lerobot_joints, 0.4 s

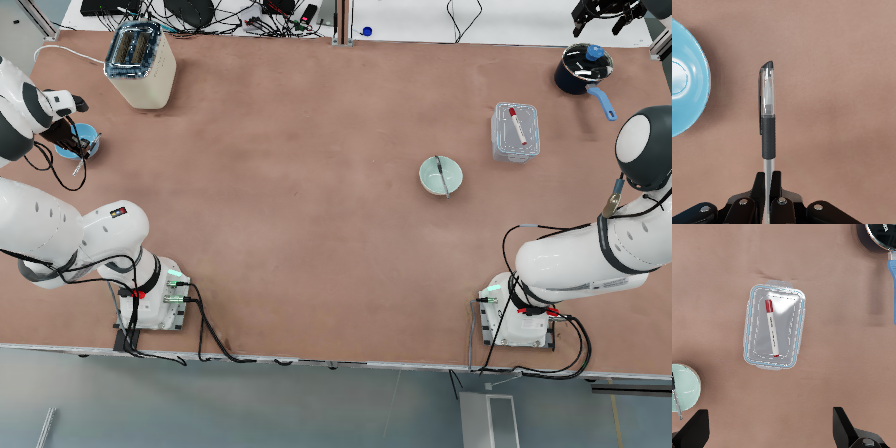R joints 1 0 -8 -92 -2 89 -11, 539 -600 459, -4 -4 -100, 7 -100 3, 89. L joints 35 -9 -2 -151 1 141 47, 344 768 146, 0 0 -100, -23 -97 0, 8. Camera -249 -24 1133, 38 2 -93, 5 -100 0
{"right_j1.pos": 1.1, "right_j2.pos": 0.2, "right_j3.pos": -8.2, "right_j4.pos": -91.9, "right_j5.pos": -1.6, "right_j6.pos": 89.3, "right_j7.pos": -10.7, "right_grip.pos": 100, "left_j1.pos": 35.4, "left_j2.pos": -8.9, "left_j3.pos": -2.0, "left_j4.pos": -150.8, "left_j5.pos": 1.2, "left_j6.pos": 141.3, "left_j7.pos": 47.0, "left_grip.pos": 9}

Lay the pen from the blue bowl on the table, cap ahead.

{"right_j1.pos": 1.1, "right_j2.pos": 0.2, "right_j3.pos": -8.2, "right_j4.pos": -91.9, "right_j5.pos": -1.6, "right_j6.pos": 89.3, "right_j7.pos": -10.7, "right_grip.pos": 100, "left_j1.pos": 28.6, "left_j2.pos": -3.7, "left_j3.pos": -5.7, "left_j4.pos": -145.5, "left_j5.pos": 0.5, "left_j6.pos": 141.4, "left_j7.pos": 35.3, "left_grip.pos": 0}
